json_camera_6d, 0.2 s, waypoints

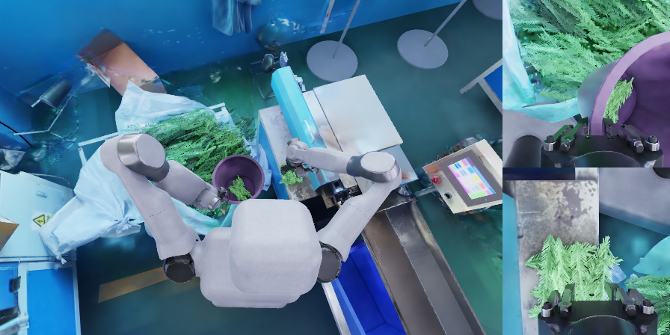R 197 31 1318, -2 33 95, -95 28 -12, 43. L -129 145 1183, 16 12 98, 57 -82 1, 18. Camera 1898, 1 -33 -95
{"right": {"position": [0.197, 0.031, 1.318], "rotation": [0.305, 0.902, -0.305, -0.952, 0.283, -0.116], "gripper": 0.043}, "left": {"position": [-0.129, 0.145, 1.183], "rotation": [-0.804, -0.561, 0.199, 0.574, -0.819, 0.013], "gripper": 0.018}}

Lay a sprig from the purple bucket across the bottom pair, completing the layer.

{"right": {"position": [0.199, 0.031, 1.318], "rotation": [0.304, 0.902, -0.307, -0.952, 0.283, -0.114], "gripper": 0.061}, "left": {"position": [-0.129, 0.145, 1.182], "rotation": [-0.803, -0.561, 0.199, 0.575, -0.818, 0.011], "gripper": 0.000}}
